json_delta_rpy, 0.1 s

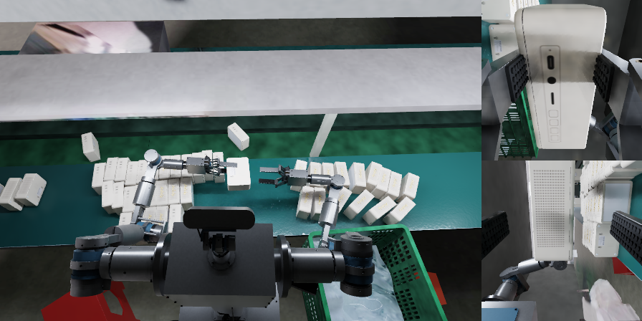R 448 -129 241, 7 100 -1, 0 -1 -100, 92. L 477 -21 250, -5 -100 -1, 0 -1 100, 46. Camera -185 -38 1352, 54 -1 -84, 1 -100 2

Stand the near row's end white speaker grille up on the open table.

{"right": {"position": {"x": 0.1, "y": 5.1, "z": 1.8}, "rotation": {"roll": 0.4, "pitch": -0.1, "yaw": -0.4}, "grip": 0.93}, "left": {"grip": 0.00}}
